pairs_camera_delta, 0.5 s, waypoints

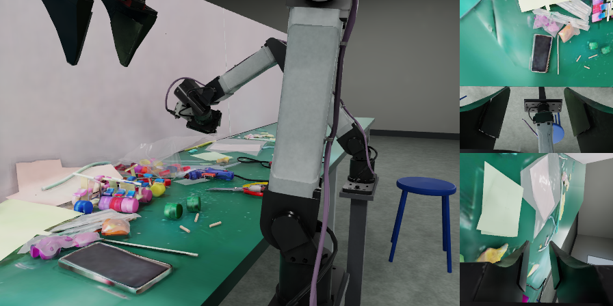R -53 -85 1329, 1 22 98, 33 -92 20, 31. L -170 -129 485, -44 82 36, 42 -17 89, 87. Camera 275, 0 -98 -18

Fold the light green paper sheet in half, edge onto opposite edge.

R: position x=-4 y=-20 z=-4 rotation rx=+1.8 ry=-0.2 rz=+3.4 grip=+1 | L: position x=+0 y=+0 z=+0
